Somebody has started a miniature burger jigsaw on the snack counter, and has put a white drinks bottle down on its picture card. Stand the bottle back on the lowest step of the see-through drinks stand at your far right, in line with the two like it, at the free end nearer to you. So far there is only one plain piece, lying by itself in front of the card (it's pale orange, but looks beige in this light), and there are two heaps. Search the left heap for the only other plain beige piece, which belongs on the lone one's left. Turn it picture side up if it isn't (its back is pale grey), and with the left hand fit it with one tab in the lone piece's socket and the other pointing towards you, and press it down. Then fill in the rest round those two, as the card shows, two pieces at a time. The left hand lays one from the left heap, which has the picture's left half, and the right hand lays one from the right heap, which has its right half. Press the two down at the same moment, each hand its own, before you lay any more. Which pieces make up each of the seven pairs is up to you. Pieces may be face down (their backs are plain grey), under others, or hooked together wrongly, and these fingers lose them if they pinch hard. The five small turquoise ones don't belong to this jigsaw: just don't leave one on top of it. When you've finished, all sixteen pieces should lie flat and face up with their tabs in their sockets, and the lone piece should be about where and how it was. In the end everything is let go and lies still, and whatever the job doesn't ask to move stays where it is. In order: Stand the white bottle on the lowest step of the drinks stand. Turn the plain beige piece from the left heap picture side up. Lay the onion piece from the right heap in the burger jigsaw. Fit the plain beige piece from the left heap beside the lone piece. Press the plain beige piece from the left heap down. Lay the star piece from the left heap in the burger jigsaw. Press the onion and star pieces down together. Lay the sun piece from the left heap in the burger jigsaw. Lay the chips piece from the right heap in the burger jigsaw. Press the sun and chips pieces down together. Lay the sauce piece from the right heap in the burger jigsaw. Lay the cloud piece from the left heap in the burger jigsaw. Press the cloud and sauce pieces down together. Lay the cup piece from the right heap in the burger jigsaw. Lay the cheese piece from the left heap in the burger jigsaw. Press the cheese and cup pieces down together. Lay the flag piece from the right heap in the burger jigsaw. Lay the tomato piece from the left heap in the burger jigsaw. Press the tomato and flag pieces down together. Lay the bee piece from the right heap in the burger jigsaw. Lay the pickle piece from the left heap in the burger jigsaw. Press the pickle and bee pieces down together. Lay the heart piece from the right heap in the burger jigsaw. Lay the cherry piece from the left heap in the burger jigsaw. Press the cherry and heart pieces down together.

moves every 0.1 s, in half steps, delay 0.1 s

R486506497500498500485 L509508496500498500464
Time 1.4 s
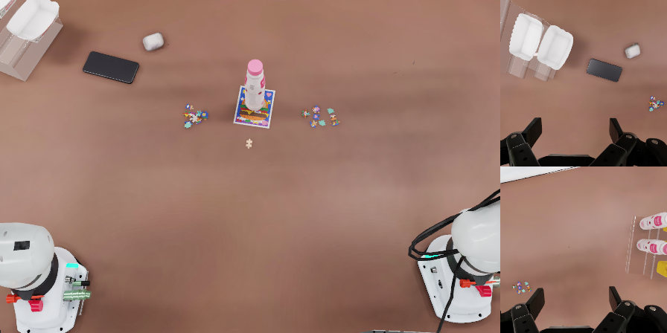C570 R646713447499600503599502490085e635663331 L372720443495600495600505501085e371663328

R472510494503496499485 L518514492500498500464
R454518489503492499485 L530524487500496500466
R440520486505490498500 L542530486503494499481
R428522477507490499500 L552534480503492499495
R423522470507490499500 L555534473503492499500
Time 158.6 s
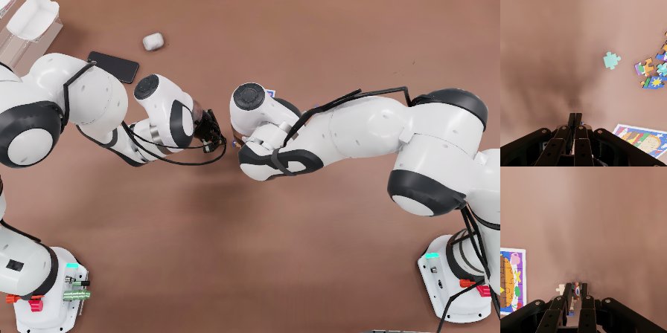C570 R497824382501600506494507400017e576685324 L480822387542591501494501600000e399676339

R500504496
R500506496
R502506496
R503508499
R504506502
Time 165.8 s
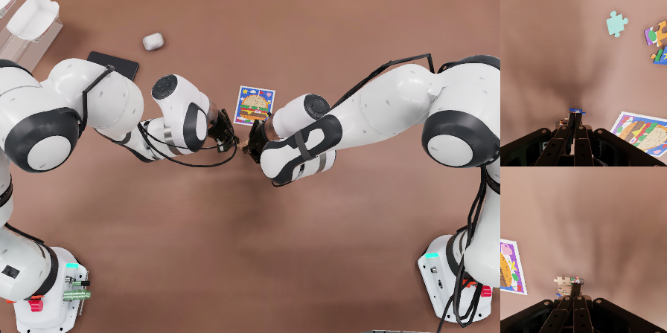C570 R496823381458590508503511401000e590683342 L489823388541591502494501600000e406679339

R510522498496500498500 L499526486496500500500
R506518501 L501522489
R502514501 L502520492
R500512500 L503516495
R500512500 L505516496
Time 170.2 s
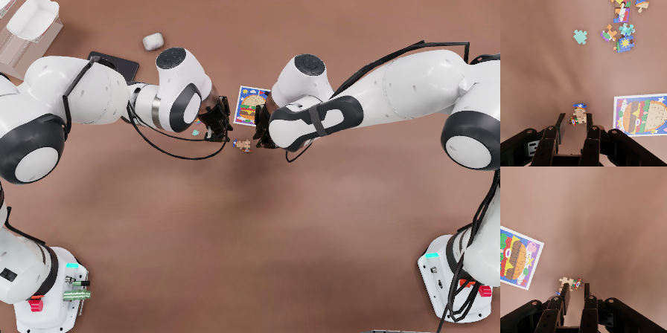C570 R505813383475596491536500407023e597676338 L484813388528596491529501596027e402673332

R579490542528436465500 L500506525515586519500
R588492547530434466500 L498508529516592520500
R598492550526432477500 L496508532519598519500
R607492550517430489500 L495506534523600517500
R620494551512426495500 L493506535521606511500
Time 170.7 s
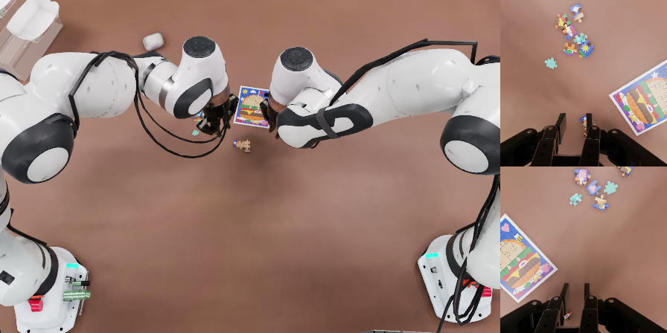C570 R518813390495600499571503429023e598674336 L480812392507599492574500567027e405675333

R632494555510426498500 L488504535517608507500
R630494554509426500500 L484504534510612503500
R622496547508426502500 L482504538504614500500
R610498541507424504500 L479506539499614497500
R599502535507424504500 L480506537496614498500
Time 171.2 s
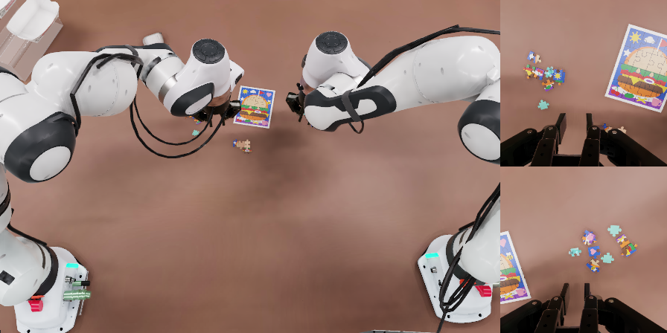C570 R540814401495600499595504470023e606672339 L475813398499600501600501505027e405675334

R586506530506426506500 L481508535496614498500
R575510524506430506500 L487508534496614498500
R562514520504442505500 L491508529495612497500
R552520517505452503500 L495510527495612497500
R538528514505470503500 L497512526496608495500
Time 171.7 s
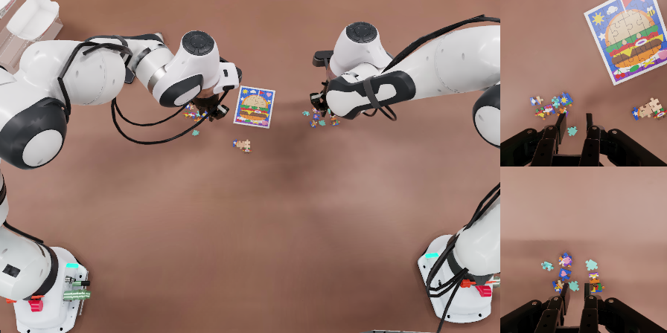C570 R556817407494600497599507514023e613671342 L468814404498600501579503439027e400676339

R526536511505482503500 L500512525496604495500
R514540508504492500500 L504514522496600495500
R508542506504494500500 L507516522496596495500
R505532507 L510518519496584495500
R504522509 L511522517496572495500
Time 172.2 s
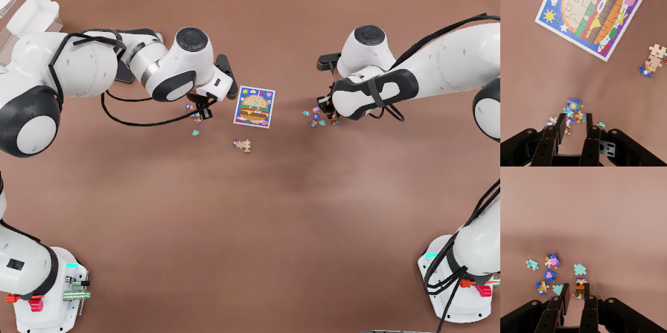C570 R560821407493600496597508523023e614673345 L464816408497600501528502404027e396678343

R505512512 L512528516497548494500
R507506513 L515534515497530494500
R507504513505498498500 L518534512498518492500
R507504513 L523534512498512492500
R506506510 L524524511498510492500
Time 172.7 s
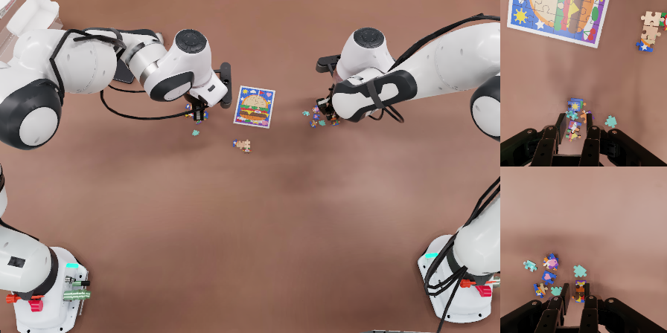C570 R560823408492600497597508524023e614674346 L462821409496600500506500400027e395681347

R505506507 L523514512499508493500
R503506504 L523506512500508491500
R500504500 L523502512500508491500
L521500511500508491500
L521502511500508491500
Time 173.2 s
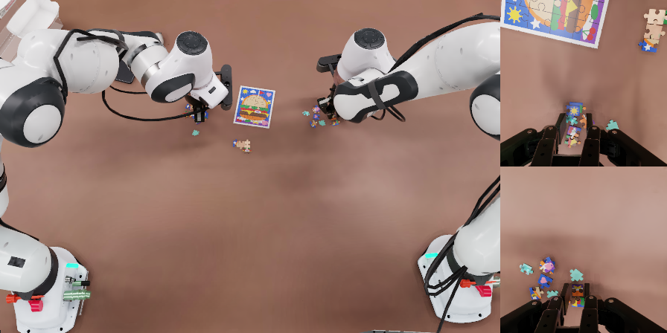C570 R561824409493600498597507525023e614674346 L463824410496600500505500400027e396683348

L519502508499506493500
L514504503498504495500
L510502498
L505502498
hold
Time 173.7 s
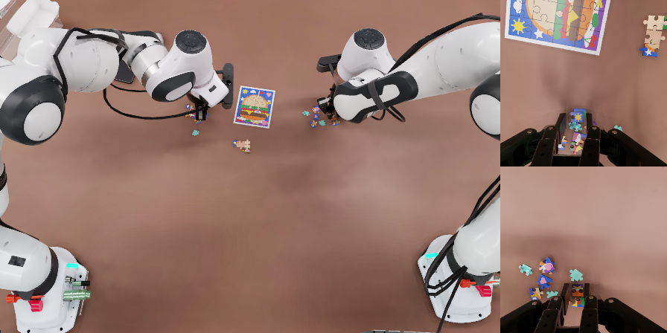C570 R561824409493600498597507524023e614674347 L465824411499600500502500400027e396684349

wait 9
R502500501 L499500497
R502502501 L499502497
R502504501 L499504497
R502506501 L499506497
R502508501 L499508497
R502510501500498500500 L499512497
R502512501 L499512497
R502514501 L498510499
R502514501 L498508499
R502514501 L500508500
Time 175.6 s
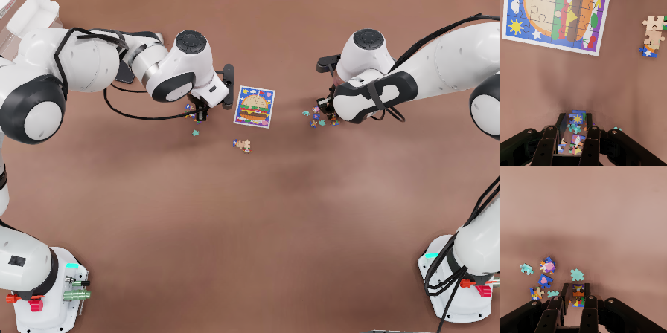C570 R560824409493600498597507525023e614674347 L465825411500600500501500400027e395684350

R502514501 L500506500
R502514501 L500506500
R502512501 L499506502
R502508501 L499506502
R504504502 L499504502
R503504504
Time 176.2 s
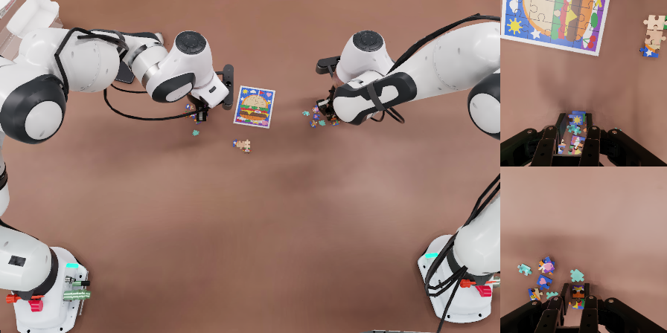C570 R560825408493600498597507525023e613675347 L465825411500600499502499400027e396684350

R503504504
R502504501
hold
hold
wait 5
R502502501500500500490 L500498500500498500490
